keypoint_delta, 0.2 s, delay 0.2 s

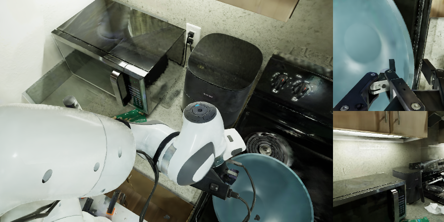R 161 726 209, 27 95 -14, -85 30 44, 45. Camera 900, 0 84 54, 100 0 0

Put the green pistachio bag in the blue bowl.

R497487503504500498496502501
